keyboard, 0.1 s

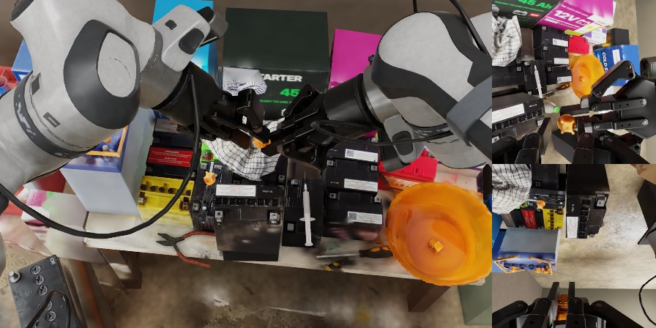R 33 682 421, -76 65 0, 0 0 -100, 14. L 5 660 421, 64 77 1, 76 -63 -15, 34. Camera 1049, -1 87 49, 100 1 0

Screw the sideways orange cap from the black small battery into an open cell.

R> x14
